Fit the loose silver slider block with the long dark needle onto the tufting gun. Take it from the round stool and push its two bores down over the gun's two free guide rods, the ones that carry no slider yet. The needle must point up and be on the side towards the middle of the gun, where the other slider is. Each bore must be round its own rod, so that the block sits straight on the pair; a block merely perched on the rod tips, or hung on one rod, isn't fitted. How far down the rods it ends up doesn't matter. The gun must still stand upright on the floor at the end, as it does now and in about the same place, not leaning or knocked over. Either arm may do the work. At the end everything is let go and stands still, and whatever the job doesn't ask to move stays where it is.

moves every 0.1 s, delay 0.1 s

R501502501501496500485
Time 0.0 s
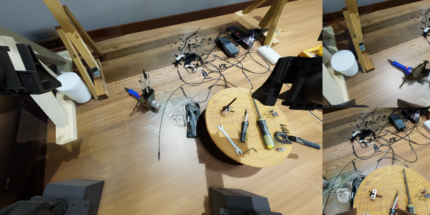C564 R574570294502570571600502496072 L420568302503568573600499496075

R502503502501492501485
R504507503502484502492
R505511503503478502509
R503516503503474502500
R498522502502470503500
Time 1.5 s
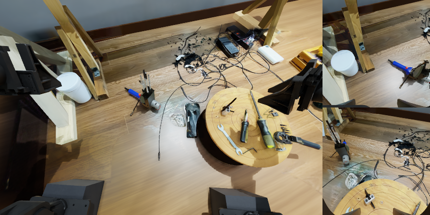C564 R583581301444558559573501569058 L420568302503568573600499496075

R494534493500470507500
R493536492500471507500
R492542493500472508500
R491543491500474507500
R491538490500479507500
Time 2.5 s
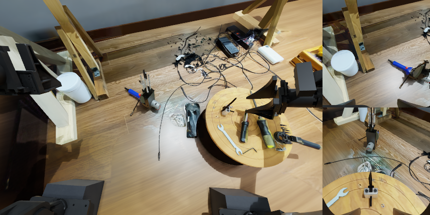C564 R583602302421554529532496595058 L420568302503568573600499496075

R493519494496497506500
R492518494496498506500
R492519494495499506500
R491519494495499506500
R492521494495500506500
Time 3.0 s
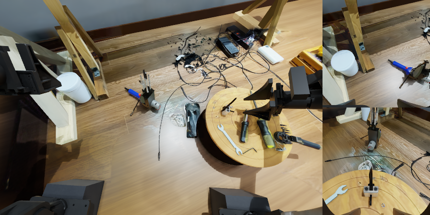C564 R583605302420553528530496595058 L420568302503568573600499496075

R492520493494500506500
R492518492495500506500
R492517492494500506500
R492517491494500506500
R492517491494500506500
R492517491494500506500
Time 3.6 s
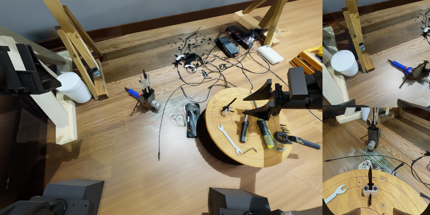C564 R583606302419553527530497595058 L420568302503568573600499496075

R493515492495500505500
R495509494497500503500
R498502498
hold
hold
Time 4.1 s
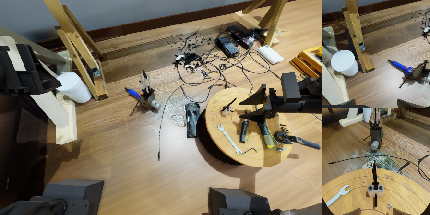C564 R581610300417550525530503595058 L420567302503568573600499496075

hold
hold
R494501502
R488502503
R481505504
R478503506
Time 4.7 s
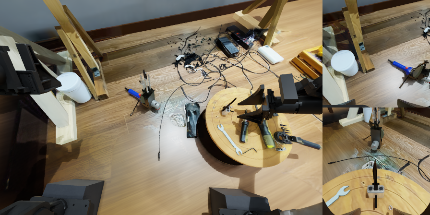C564 R579613300417550524529503596058 L420567302503568573600499496075

R481499508
R487495510
R491492510503501498500
R493490509503501498500
R494491507503501499500
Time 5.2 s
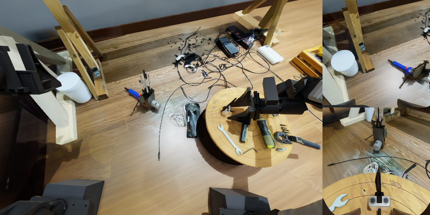C564 R573617301416550523528504596058 L420567302503568573600499496075

R494494505
R496494504
R497494504
R498494504
R498494503
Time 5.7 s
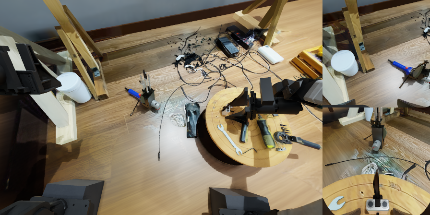C564 R572618302417550524529503596058 L420567302503568573600499496075

R497493502
R497492501
R497492501
R497492501
R497492501
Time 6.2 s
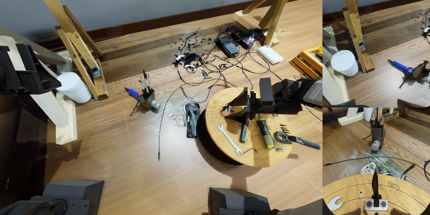C564 R572618303417550524529503596058 L420567302503568573600499496075

R498493501
R499493501
R501494501
R502496500
hold
